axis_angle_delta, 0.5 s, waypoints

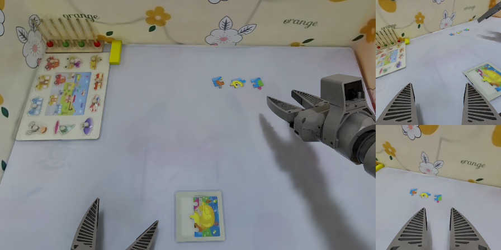R 563 -195 84, 71 30 -64, 40 -92 0, 58. L 246 129 66, 80 -5 -60, -19 -97 -17, 119. Base. Camera 227 -5 591, 42 6 -91, 13 -99 0

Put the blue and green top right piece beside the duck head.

right position: -2.2 -0.9 0.5; gripper: 6.0
left position: 0.0 0.0 0.0; gripper: 11.9
base: 0.0 0.0 0.0
